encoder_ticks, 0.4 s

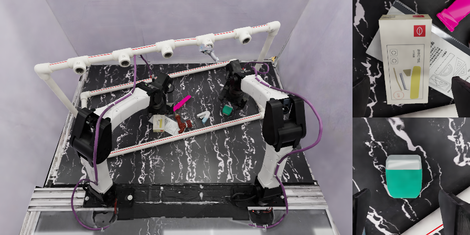R joints 12 114 88 -46 14 41, 420 -238 62, 35 -19 -92, -51 -86 -2, 70. L joints -33 108 84 -45 -14 -31, 356 106 81, 42 0 -91, 3 -100 1, 81. Camera -121 22 852, 51 1 -86, 0 -100 -1
2186,3347,3050,1525,2207,2513,70,1675,3274,3003,1534,1891,1691,81

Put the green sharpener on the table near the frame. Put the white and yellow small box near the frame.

2193,3351,3052,1522,2228,2520,70,1682,3276,2997,1534,1895,1700,80
